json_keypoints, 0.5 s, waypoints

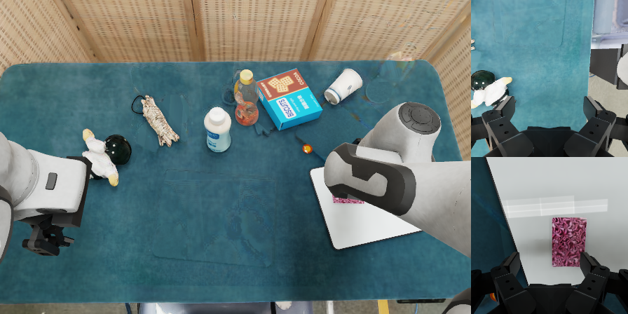R 471 -347 64, 0 -1 -100, -100 3 0, 76. L 329 244 304, -2 0 -100, -100 2 2, 85. Camera 218 -29 867, 36 -2 -93, -1 -100 2
{"right": {"points": [470.9, -346.3, 184.0, 519.0, -348.7, 64.1, 423.0, -346.1, 64.0]}, "left": {"points": [331.5, 244.0, 424.0, 276.5, 245.6, 305.1, 381.4, 243.1, 302.9]}}

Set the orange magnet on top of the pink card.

{"right": {"points": [544.9, -278.6, 206.8, 582.8, -280.2, 86.8, 506.8, -278.3, 86.9]}, "left": {"points": [331.5, 244.0, 423.9, 276.4, 245.6, 305.1, 381.4, 243.1, 302.8]}}
